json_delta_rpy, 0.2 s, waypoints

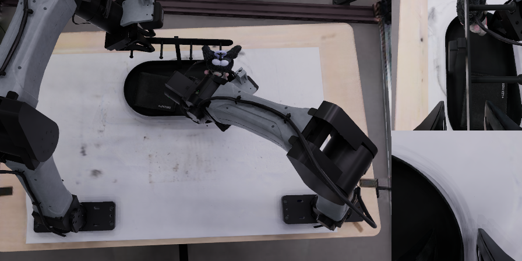R 269 -81 26, 28 -31 -91, -77 -64 -1, 35. L 381 97 183, -8 -61 -79, -100 4 7, 35. Camera 60 6 799, 19 -1 -98, -3 -100 0

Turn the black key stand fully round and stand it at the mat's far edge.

{"right": {"position": {"x": -11.7, "y": -9.3, "z": 34.5}, "rotation": {"roll": -1.4, "pitch": 1.7, "yaw": 0.3}}, "left": {"position": {"x": -1.2, "y": 16.3, "z": 29.4}, "rotation": {"roll": -0.6, "pitch": 1.9, "yaw": 0.5}}}
